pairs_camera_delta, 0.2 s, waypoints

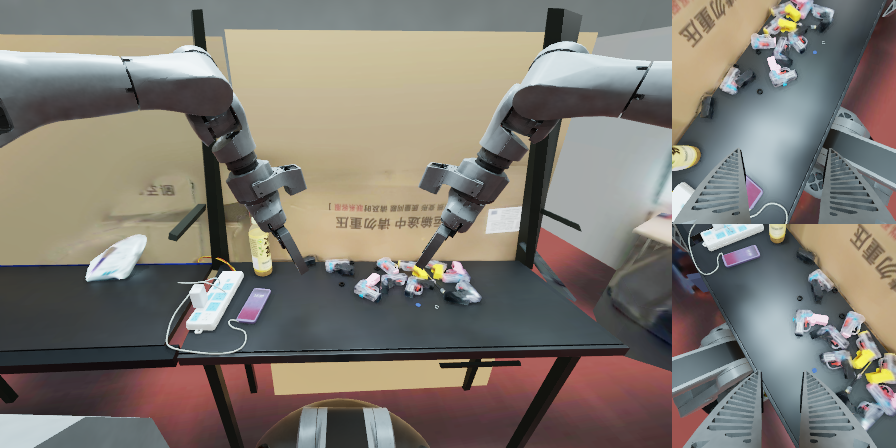R 208 76 632, -29 76 58, 51 -39 77, 51. L -102 76 648, 28 77 58, 49 40 -77, 108. Base. Camera 589, 1 -89 -46

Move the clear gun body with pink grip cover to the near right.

R: position x=+0 y=+0 z=+0 rotation rx=+0.1 ry=+0.0 rz=+0.0 grip=-1 | L: position x=+0 y=+0 z=+0 rotation rx=+0.0 ry=+0.0 rz=+0.0 grip=-1 | base forward=+10 left=+0 turn_left=+0.0
